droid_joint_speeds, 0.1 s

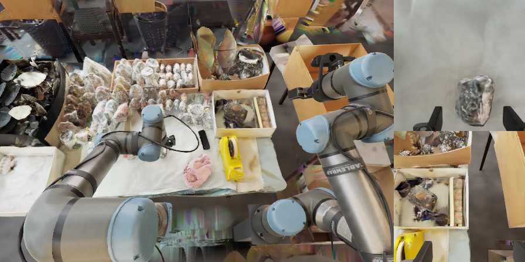R joints -72 -54 -112 -79 82 14, 371 -366 407, 46 -1 -89, 2 -100 2, 88. L joints -90 -80 -140 -51 91 -18, 320 172 57, 0 0 -100, 30 -95 0, 70. Camera -108 22 1032, 48 -2 -88, -1 -100 1

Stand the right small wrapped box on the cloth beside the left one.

[0.00, 0.00, 0.00, 0.00, 0.00, 0.00, 0.00, 0.00, 0.11, 0.09, -0.20, 0.00, 0.00, 0.00]
